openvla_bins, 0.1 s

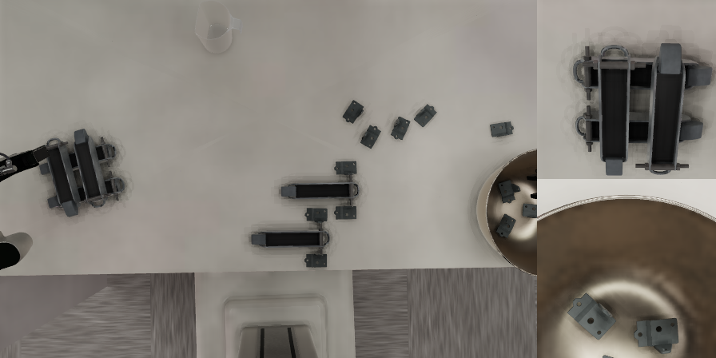R 486 14 667, -5 -8 100, -26 -96 -9, 30. L -394 -36 605, -7 -31 95, -96 28 1, 44. Camera 720, 0 -3 -100

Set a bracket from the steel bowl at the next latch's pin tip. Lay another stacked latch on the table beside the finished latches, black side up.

127 128 130 126 128 126 125 129 131 130 128 128 128 182
